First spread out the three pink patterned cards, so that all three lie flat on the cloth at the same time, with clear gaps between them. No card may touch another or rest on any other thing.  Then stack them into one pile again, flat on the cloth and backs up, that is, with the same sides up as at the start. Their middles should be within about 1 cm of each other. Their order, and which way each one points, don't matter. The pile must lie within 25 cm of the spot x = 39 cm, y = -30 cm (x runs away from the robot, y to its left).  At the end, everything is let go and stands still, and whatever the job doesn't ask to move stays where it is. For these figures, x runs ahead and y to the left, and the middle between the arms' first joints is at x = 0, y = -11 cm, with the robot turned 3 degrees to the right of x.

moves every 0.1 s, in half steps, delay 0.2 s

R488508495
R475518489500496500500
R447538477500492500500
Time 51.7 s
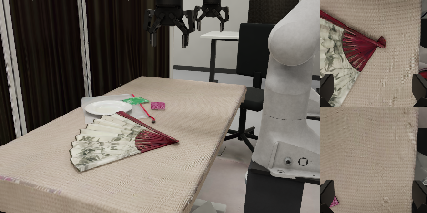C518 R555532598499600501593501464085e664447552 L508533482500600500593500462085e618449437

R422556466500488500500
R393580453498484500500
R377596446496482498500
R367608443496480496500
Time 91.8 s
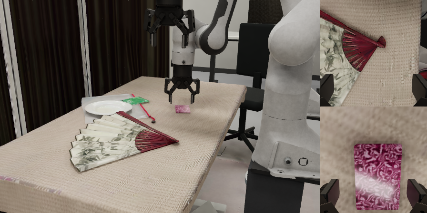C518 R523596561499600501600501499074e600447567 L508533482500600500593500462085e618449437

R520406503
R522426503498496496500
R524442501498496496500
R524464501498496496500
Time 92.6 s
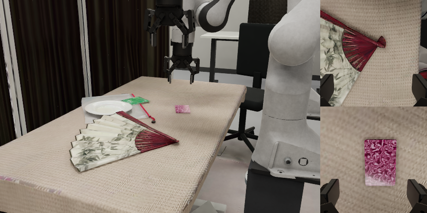C518 R523578562498600502600502499074e615442564 L508533482500600500593500462085e618449437

R522494499498496494500
R518492499
R512492499
R508494500
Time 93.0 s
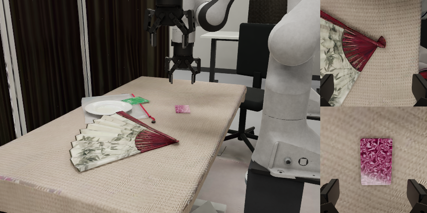C518 R525578562500600500600500500074e616442564 L508533482500600500593500462085e618449437

R504496500
hold
hold
hold
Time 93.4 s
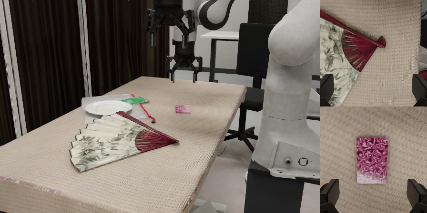C518 R526577562500600500600500500074e617442564 L508533482500600500593500462085e618449437

hold
hold
hold
hold
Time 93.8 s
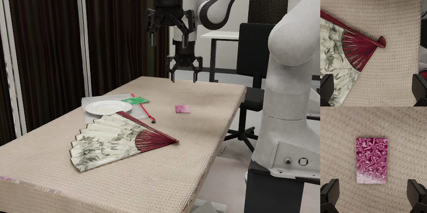C518 R526577562500600500600500500074e618442564 L508533482500600500593500462085e618449437

hold
hold
hold
hold
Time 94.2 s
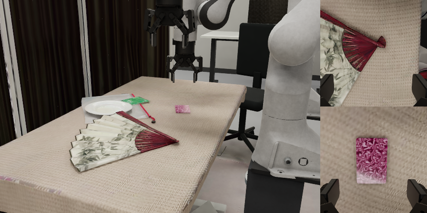C518 R526577562500600500600500500074e618442564 L508533482500600500593500462085e618449437

hold
hold
hold
hold
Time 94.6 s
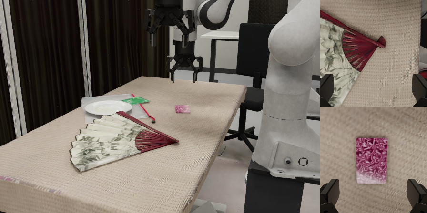C518 R526577562500600500600500500074e618442564 L508533482500600500593500462085e618449437

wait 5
R496500500
R496500500
done
